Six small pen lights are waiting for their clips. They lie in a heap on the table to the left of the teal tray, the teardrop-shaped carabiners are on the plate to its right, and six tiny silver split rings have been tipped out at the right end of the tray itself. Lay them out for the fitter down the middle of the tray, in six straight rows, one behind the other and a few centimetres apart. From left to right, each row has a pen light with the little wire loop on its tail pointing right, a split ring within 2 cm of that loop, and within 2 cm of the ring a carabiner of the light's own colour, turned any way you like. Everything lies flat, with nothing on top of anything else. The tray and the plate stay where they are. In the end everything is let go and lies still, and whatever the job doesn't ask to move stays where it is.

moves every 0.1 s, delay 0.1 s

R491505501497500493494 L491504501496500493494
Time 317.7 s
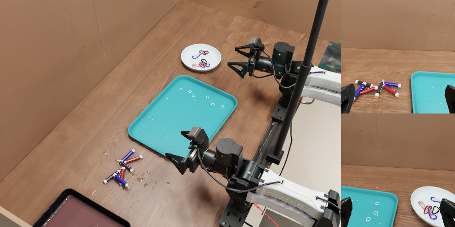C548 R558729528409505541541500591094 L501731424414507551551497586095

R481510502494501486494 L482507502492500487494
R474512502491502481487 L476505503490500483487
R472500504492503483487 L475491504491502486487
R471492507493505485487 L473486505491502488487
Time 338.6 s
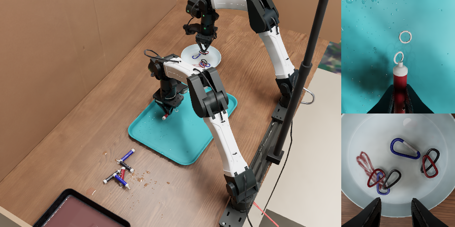C548 R538761575501600499543500590033 L497771489500600499583499444012

R498489527504482503500 L495512491500503500500
R503489535503477502500 L498520492498501499500
R507493535503473501500 L499517495
R507498533502470500500 L500513496497500499500
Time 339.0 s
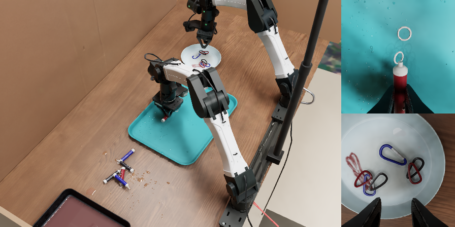C548 R539760584500600501527499596033 L497773488500600500581500442012

R504505522502470500500 L499511497
R500510514502473500500 L499510497
R499511507501477500500 L499511497
R500510504500483499500 L499511497
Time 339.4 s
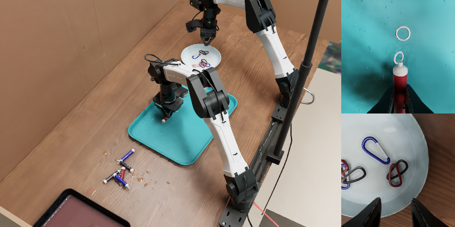C548 R540762589499600502501498600033 L497773488500600500581500442012

R503511501499487499500 L499510497
R504511499499490499500 L499510497
R505510498499492498500 L499510497
R505509497498493498500 L499508497
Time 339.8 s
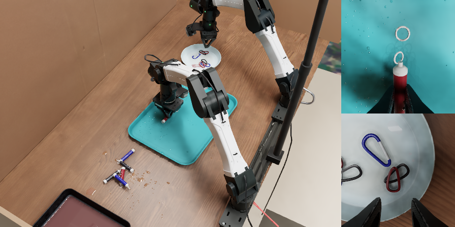C548 R541766589500600500490500600033 L497775488501600499581499442012

R503508498499493499500 L499505498
R504510498499494499500 L498501499
R504508498499495499500
R503503499499497499500
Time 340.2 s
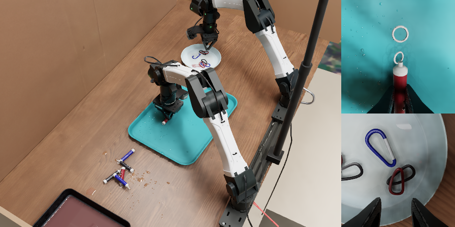C548 R542769588501600499485501599033 L497776487501600498581498442012

hold
hold
hold
hold
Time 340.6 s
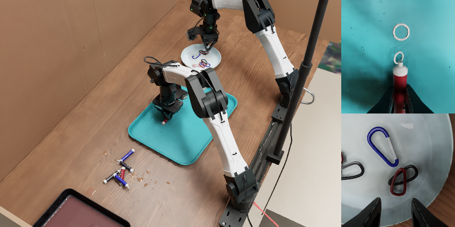C548 R542769588501600499484501599034 L496776487501600498581498442012

R502506502500491500500 L500500500500500500514
R503512504500484500500 L500500500500500500510
R503515502500486499500 L498485504503500501505
R504516499499491499500 L495471508505500502500
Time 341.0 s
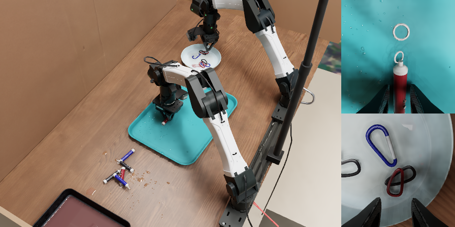C548 R542771589501600500474500597034 L496776487501600498581498442022

R502514498499495499500 L493457513507500504500
R502509499 L493459513508500504500
R501509499 L494454507507492503500
R501511499 L496446499505484502500
